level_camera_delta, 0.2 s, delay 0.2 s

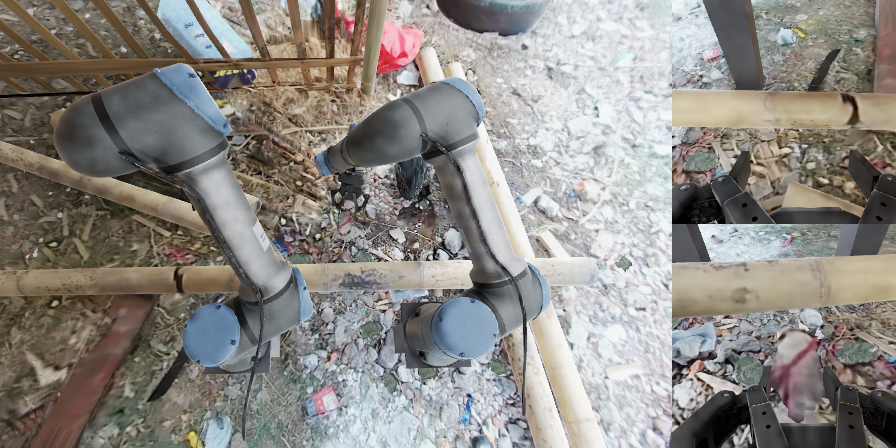R 44 1109 459, -13 58 -80, -99 0 16, 52. L -396 970 424, 2 69 -73, -100 0 -2, 88. Camera 1272, 0 93 36, 100 0 0

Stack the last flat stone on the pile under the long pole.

R420557449500480500460 L456539474502500500499
